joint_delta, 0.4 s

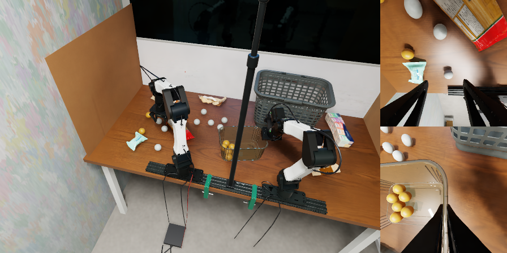R joints 20 71 41 -29 -5 7, 282 -136 122, 47 25 -85, 27 -95 -13, 7. L joints 37 98 80 -73 -4 44, 231 445 150, -5 6 -100, -10 -99 -6, 60. Camera -691 41 1022, 71 18 -68, 25 -97 0

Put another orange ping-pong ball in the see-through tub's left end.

R501503500493501500493 L588628604520534482500
